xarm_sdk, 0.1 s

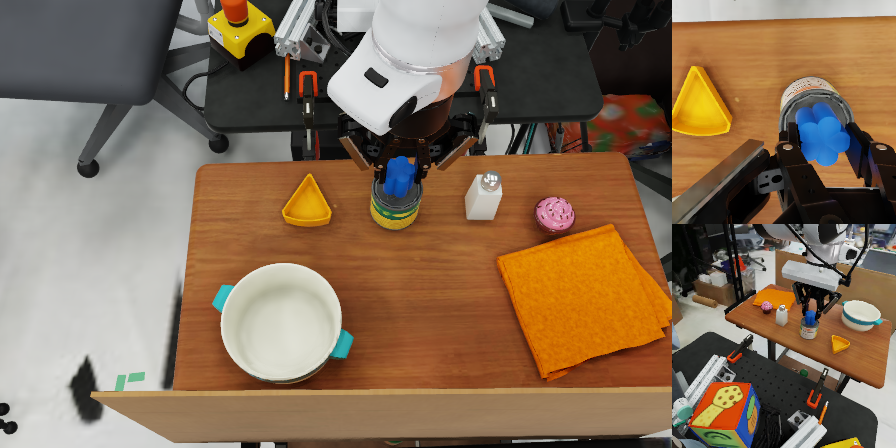R 497 4 91, -1 0 -100, -1 100 0, 37. Camera 853 -56 645, -46 -2 -89, -2 100 -2
arm.set_servo_cartesian([497.1, 4.1, 90.6, -179.9, -0.3, -179.2])
arm.set_gripper_position(354)

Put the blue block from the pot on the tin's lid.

arm.set_servo_cartesian([500.2, 3.3, 91.6, -180.1, -0.2, -179.6])
arm.set_gripper_position(0)
